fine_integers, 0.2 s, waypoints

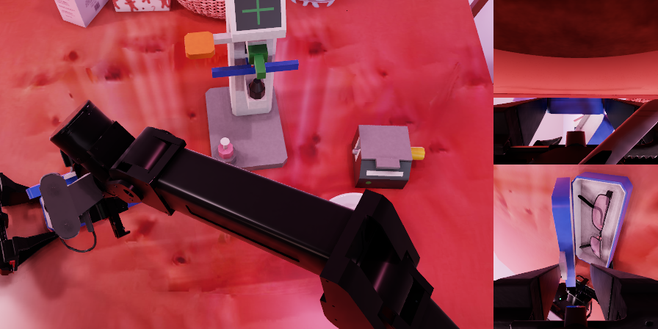R 308 247 93, 27 60 -75, -77 -33 -55, 36. L 290 320 9, 37 -82 -43, 91 41 -1, 72. Camera 0 0 711, 48 1 -88, 2 -100 0
30832,24715,9343,-21103,11839,796,3603,29034,32044,913,11275,17611,-7250,7210

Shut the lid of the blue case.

28673,23375,6824,-22651,11805,510,2620,29217,32022,1197,11172,17463,-7154,6036
